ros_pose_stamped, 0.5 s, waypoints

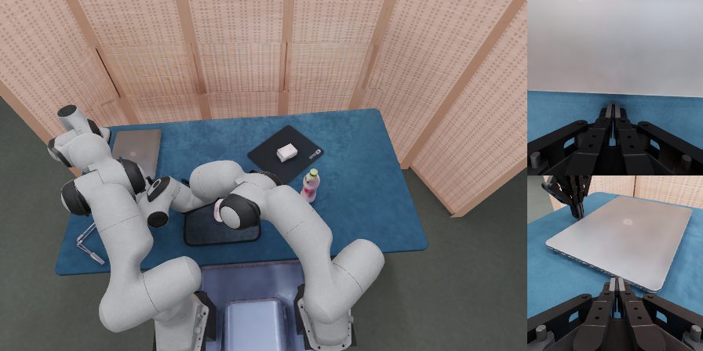R 515 452 35, 75 43 -50, 50 -87 0, 1. L 678 654 22, 5 4 -100, -100 0 -5, 1. Camera -183 -26 1176, 53 -3 -85, -6 -100 0
right_pose: {position: {x: 0.5149, y: 0.4516, z: 0.0355}, orientation: {x: -0.838, y: -0.223, z: -0.481, w: 0.131}}
right_gripper: {position: 0.0014}
left_pose: {position: {x: 0.6783, y: 0.6539, z: 0.0218}, orientation: {x: -0.708, y: 0.706, z: -0.006, w: 0.033}}
left_gripper: {position: 0.0014}

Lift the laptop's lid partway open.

right_pose: {position: {x: 0.5137, y: 0.4512, z: 0.0359}, orientation: {x: -0.837, y: -0.225, z: -0.481, w: 0.130}}
right_gripper: {position: 0.0000}
left_pose: {position: {x: 0.6789, y: 0.6368, z: 0.0211}, orientation: {x: -0.708, y: 0.706, z: -0.008, w: 0.032}}
left_gripper: {position: 0.0000}
